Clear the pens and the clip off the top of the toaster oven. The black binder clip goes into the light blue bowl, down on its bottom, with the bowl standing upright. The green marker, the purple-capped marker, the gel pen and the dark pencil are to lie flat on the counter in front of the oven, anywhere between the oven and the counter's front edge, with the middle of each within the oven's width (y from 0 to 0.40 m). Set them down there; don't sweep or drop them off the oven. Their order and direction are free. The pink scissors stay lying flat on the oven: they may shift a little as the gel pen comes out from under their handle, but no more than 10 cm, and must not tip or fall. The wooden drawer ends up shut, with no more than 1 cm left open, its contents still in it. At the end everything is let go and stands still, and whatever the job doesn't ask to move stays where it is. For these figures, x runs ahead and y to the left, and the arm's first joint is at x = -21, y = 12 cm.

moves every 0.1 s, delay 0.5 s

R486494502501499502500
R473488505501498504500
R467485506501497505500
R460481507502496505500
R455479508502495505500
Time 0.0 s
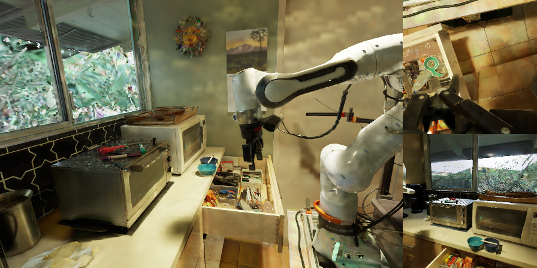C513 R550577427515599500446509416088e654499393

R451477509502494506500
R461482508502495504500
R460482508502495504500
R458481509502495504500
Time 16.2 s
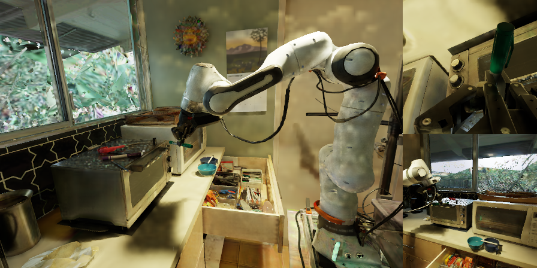C513 R476561461466589529434499425012e612489412

R494539504501483500490
R492532504501487500490
R490535505501489500490
R487537505501489500490
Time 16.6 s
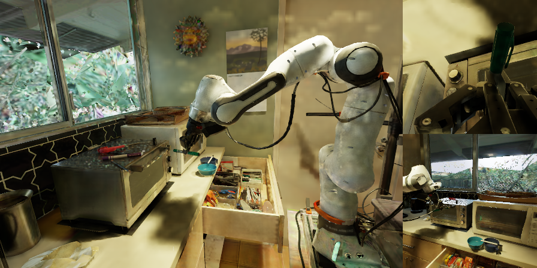C513 R481572463462589524444499417012e615489412

R485543506501489499490
R486534505501491499490
R484536506501494499490
R482538505501496500490
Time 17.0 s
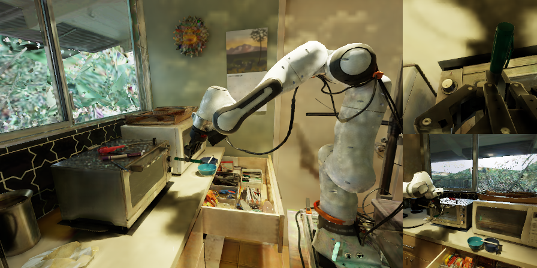C513 R482582465459589519456499410012e613489414

R481543505501497500490
R483535504
R481537505
R479539505
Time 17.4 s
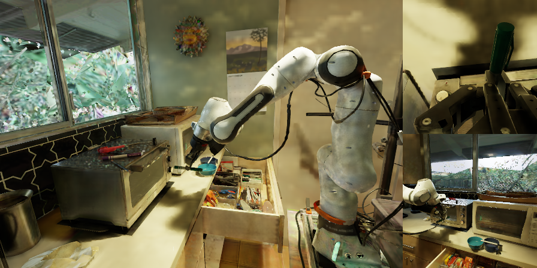C513 R481593468458589516463499407012e606490417

R477540505
R477533504
R477531502
R478527501
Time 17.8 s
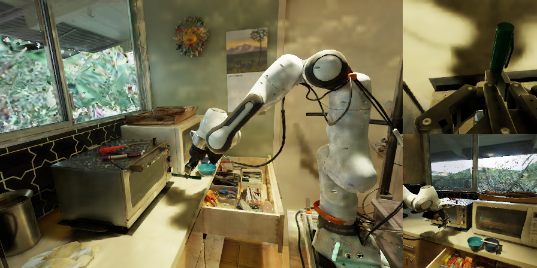C513 R479604470457589515464499407012e598492419

R479524501
R481521501
R482518500
R483515498
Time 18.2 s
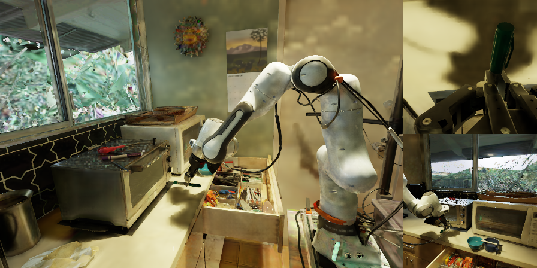C513 R478615472457589516464499407012e589495420

R484513497
R484512497
R484511497
R484511497
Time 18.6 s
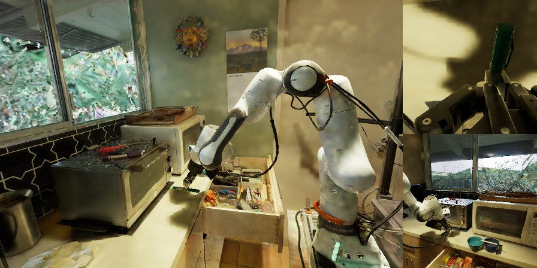C513 R476622473458589516464500407012e583497422

R485509497
R485507496
R485504496
R485503496
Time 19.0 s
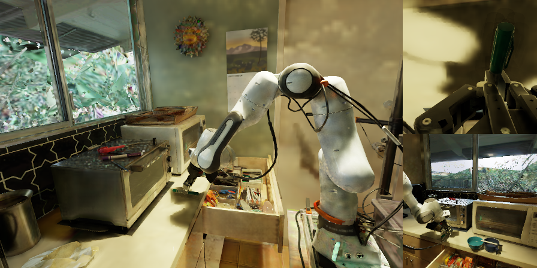C513 R476625473458589516464500407012e581499423

R485502496
R485502496
R487502496
R491502498
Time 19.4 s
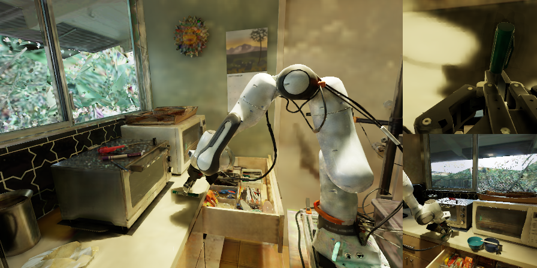C513 R476627473458589516464500407012e579500424

R496502499
hold
hold
R502499499
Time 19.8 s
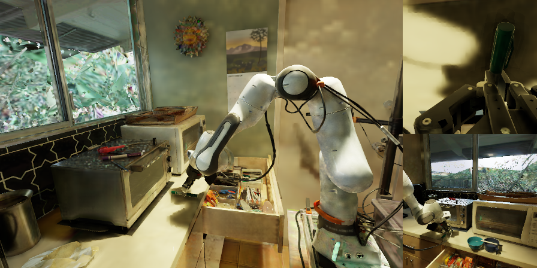C513 R474627472457589516465500406012e578500424

R502499499
R502499499
R502499499
R502499499
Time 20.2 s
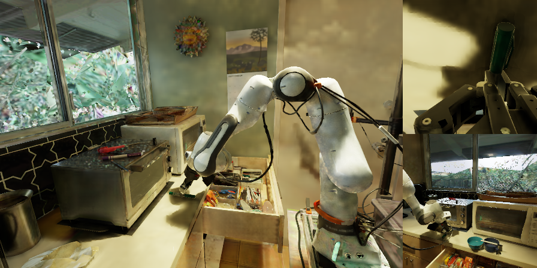C513 R471628472457589515466500406012e577501425

R502499499
R502499499
R502499499
R502498498500500499514
R502498498500500499513
R501498499500500500513
R501498499500500500506
R504486498
R506474497
R506455488500501499500
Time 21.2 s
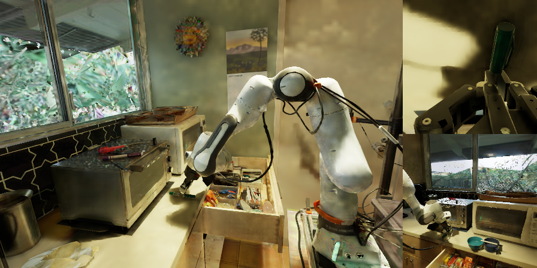C513 R472628472457589515466500406015e577501425

R506440479500503499500
R502434465499505499500
R500433456498506499500
R498436452498506499500
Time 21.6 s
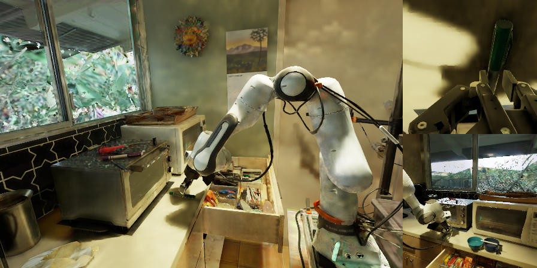C513 R472627472457589515466500406025e578500424

R496439453499507499500
R493440456499507499500
R490440458500508499500
R487440458500507499500
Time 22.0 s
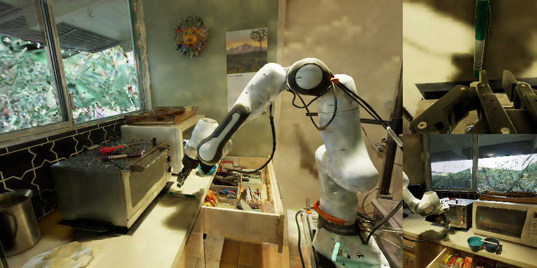C513 R470611467458590516465500406025e588495419

R485440457500507499500
R481441457500507499500
R478441457501507499500
R469446458501508499500
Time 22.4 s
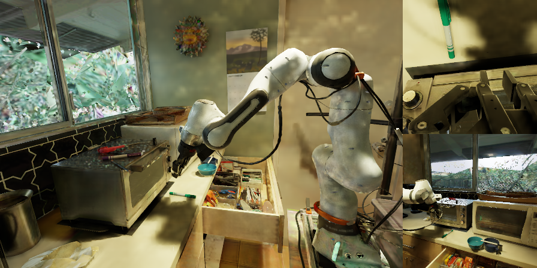C513 R470592452460590516461499408025e601491416

R460450459501508499500
R453463466501510498500
R446476473501512497500
R442486478500514497500
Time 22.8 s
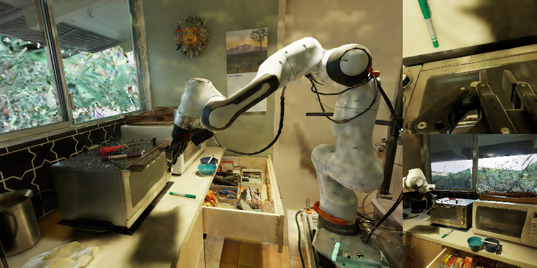C513 R467573438462591516456498410025e607490414

R450496486501511498500
R447500488501511498500
R446502489501512497500
R446501489500512497500
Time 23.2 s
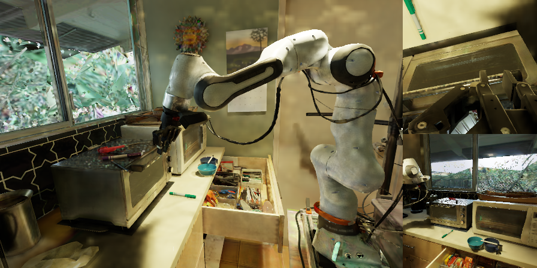C513 R461556425465592517450497413025e604490412

R447501489500511498500
R451504490501510499500
R457505492501509499500
R463506493501508499500
